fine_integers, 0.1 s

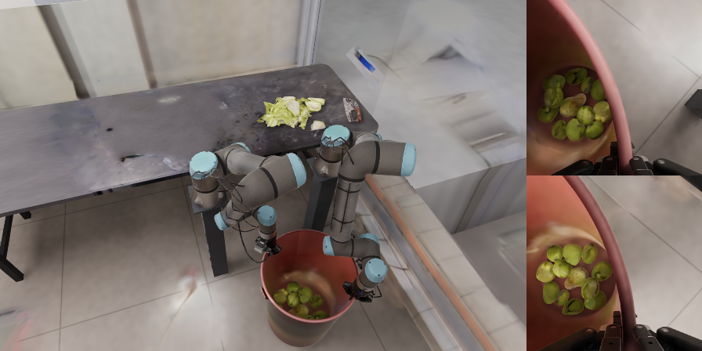R -570 -189 -214, 6 4 -100, -75 -66 -7, 8. L -254 90 -214, -5 -4 -100, 76 65 -7, 8. Camera -995 399 1251, 62 -23 -75, -32 -95 2
-57039,-18948,-21429,-28006,12708,-568,839,-25366,8973,-21442,-12995,-28300,932,849

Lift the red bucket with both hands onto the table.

-57621,-19336,-16778,-27993,12813,-463,3,-25617,8318,-16839,-12968,-28257,973,1
